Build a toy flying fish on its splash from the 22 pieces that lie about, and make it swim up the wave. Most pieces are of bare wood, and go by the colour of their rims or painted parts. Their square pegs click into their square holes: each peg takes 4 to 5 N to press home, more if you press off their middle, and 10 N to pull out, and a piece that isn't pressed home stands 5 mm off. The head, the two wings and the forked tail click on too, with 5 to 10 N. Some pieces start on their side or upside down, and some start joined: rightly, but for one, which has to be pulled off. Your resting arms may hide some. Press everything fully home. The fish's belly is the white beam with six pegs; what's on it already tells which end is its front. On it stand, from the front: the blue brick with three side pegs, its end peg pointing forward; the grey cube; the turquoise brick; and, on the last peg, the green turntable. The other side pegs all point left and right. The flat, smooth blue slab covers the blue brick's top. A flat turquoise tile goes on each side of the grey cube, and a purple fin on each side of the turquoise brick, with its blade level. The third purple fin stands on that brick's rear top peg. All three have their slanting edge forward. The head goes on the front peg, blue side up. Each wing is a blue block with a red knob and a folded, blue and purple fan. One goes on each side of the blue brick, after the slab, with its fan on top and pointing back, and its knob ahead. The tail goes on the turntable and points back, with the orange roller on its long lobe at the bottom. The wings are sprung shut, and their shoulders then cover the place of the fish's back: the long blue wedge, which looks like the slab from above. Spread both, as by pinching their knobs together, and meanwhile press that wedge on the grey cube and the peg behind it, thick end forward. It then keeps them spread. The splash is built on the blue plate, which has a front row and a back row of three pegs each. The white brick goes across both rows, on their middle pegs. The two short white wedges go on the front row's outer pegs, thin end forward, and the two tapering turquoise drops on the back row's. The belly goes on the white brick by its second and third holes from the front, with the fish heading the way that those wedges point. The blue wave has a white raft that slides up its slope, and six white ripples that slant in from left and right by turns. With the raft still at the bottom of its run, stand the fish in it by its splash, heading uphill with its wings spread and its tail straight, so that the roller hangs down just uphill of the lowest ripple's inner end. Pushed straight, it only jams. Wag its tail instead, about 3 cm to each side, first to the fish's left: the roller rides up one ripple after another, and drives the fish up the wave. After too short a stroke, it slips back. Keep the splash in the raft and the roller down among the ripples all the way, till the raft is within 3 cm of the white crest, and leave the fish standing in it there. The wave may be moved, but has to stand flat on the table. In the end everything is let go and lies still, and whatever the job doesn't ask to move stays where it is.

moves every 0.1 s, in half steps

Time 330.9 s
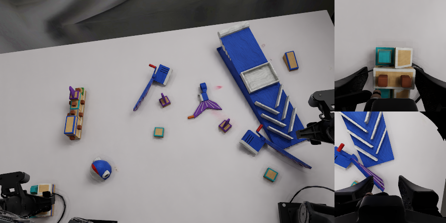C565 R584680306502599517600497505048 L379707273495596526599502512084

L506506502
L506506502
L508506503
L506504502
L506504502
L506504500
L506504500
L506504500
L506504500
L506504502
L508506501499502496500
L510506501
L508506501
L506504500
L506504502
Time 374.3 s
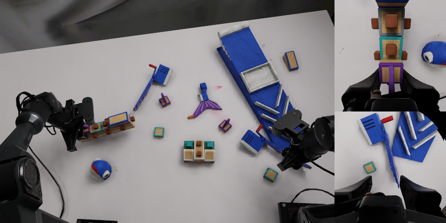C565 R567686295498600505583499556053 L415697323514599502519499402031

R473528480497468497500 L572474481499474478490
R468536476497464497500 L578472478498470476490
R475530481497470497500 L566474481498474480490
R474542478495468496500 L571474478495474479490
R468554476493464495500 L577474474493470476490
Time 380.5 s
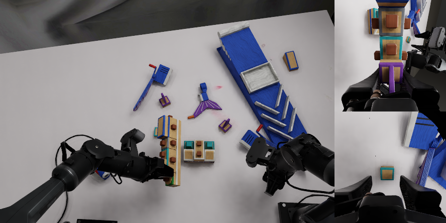C565 R557702287499600499555501583053 L483681285575566494566425498031

R498538499 L508486503503502497490
R499530502 L506490502
R499524504 L504494499
R499520504
R499518502
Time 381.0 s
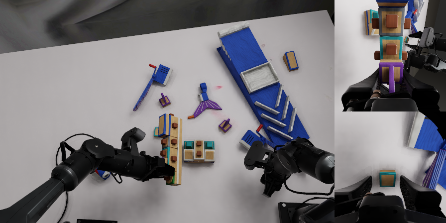C565 R556708287499600499555501584053 L483680285575566495566425497031

R499514502
R500514500
R500514500
R500510500
R499508502
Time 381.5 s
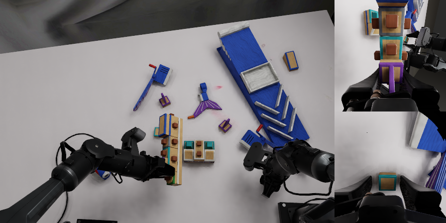C565 R556711287499600499555501583053 L484679285575566495566425497031

R499508502
R500508500
R500504500
hold
hold
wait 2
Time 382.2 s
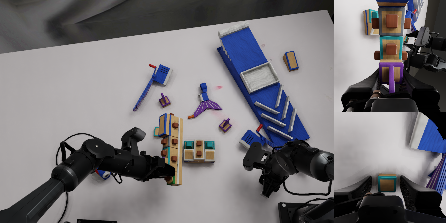C565 R556712287499600499555501583053 L484679285575566495566425497031

R500502500500500500460
R500502500500500500460
R501500496498500499462
R502500494498500499471
R502500494498500499471
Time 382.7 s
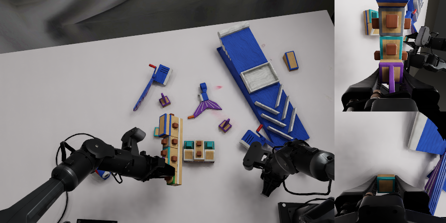C565 R556712287499600500555500584030 L484679285575566495566425497031

R502500494498500499471
R502486494
R502470494
R501456498
R497448501
R480452508498508506490
R464456513496516511490
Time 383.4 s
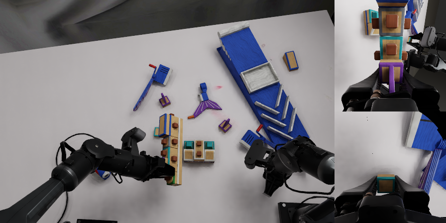C565 R556705287499600499556501583030 L484679285575566495565425497031

R443454518493526519490
R427448521491534525490
R439456517491528520490
R436456514489530519490
R431454514488532521490
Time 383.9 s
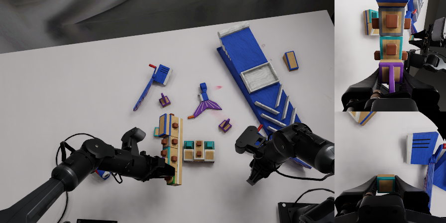C565 R544698291486599496570513571030 L484679285575566495565425497031

R441458511489528519490
R436456514488528521490
R431452514488530523490
R440458513489526519490
R436454514489530519490
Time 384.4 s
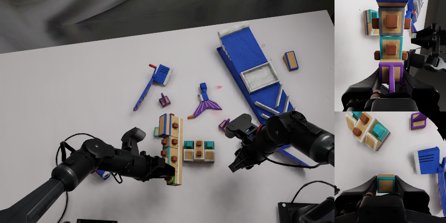C565 R532691294472596494580526555030 L484679285575566495565425497031

R429450515488532521490
R440456513489526519490
R436452514488528521490
R429450515488530523490
R438454512491526520490
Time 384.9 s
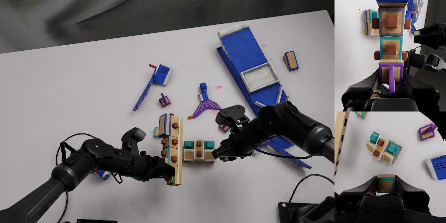C565 R520684298460591495585539535030 L484679285575566495565425497031

R435450515490528522490
R430446518489530524490
R439452517490524522490
R434450519492528523490
R431448522492528523490
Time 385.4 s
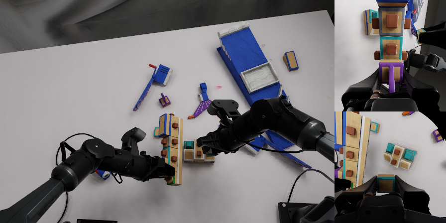C565 R509677300449586496584551517030 L484679285575566495565425497031

R437450522493528521490
R441452522495526521490
R447458517495522520490
R452460517496518518490
R459464515497516516490
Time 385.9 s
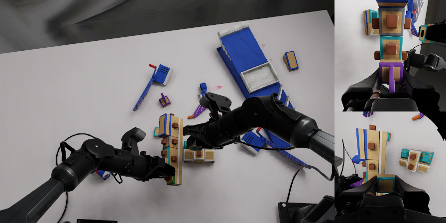C565 R500672303441580501580559500030 L484679285575566495565425497031

R463466515499514515490
R468468512500512513490
R477472511500508511490
R480478510501504509490
R478486509502502507490
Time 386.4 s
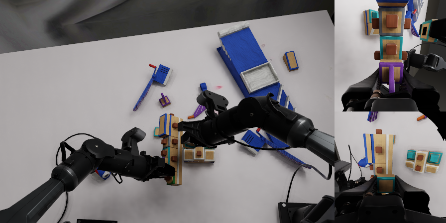C565 R496671304438578503578562495030 L484679285575566495565425497031

R476488508502502507490
R474488508502502507490
R480484508502504507490
R485480507502502507490
R487478506502502507490
